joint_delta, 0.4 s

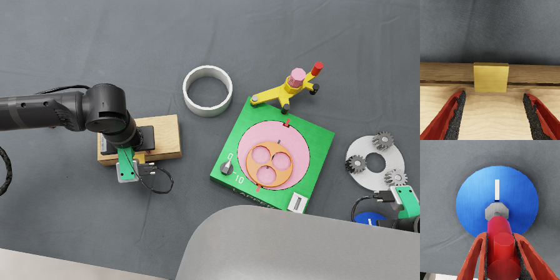R joints 13 117 -33 -29 -88 77, 233 -280 83, 0 0 -100, 16 -99 0, 22. L joints -19 131 -57 23 83 91, 353 268 63, 0 0 -100, -25 97 0, 49. Camera 160 73 787, 31 4 -95, 13 -99 0

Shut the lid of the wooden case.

R499505500493494504488 L493499496491497508501
